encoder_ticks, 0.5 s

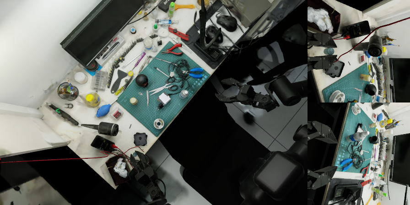R joints -150 -108 158 -152 -101 36 -49, 391 -222 135, 72 20 -66, 26 -96 0, 69. L joints 12 52 18 -128 68 56 15, 496 323 82, 77 -16 -61, -20 -98 0, 22. Camera 513 160 1434, 7 -8 -99, -75 -66 0
345,815,3842,318,900,2458,1495,69,2184,2636,2253,592,2816,2681,2223,22

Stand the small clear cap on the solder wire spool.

345,815,3842,318,900,2458,1495,70,2065,2552,2134,534,2880,2761,2405,0
